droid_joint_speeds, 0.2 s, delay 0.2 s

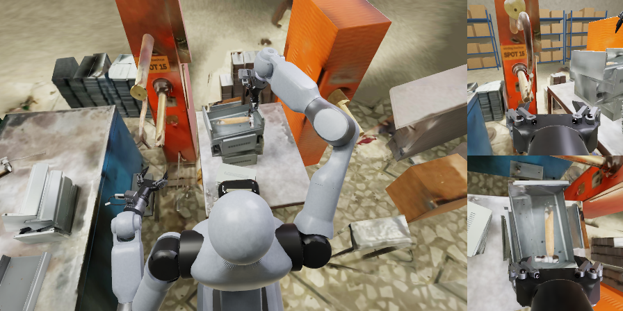R joints -110 -74 78 58 56 -21 -73, 658 -92 341, 29 18 -94, 95 5 31, 90. L joints 99 -62 -73 -136 -40 34 20, 421 333 212, 94 -23 -24, -25 -97 -2, 90. Camera -183 21 1167, 56 -3 -83, -7 -100 -1

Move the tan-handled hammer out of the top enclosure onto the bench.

[-0.18, -0.04, 0.00, 0.04, 0.00, -0.02, 0.24, 0.40, 0.00, 0.00, 0.00, 0.00, 0.00, 0.00, 0.00, 0.00]
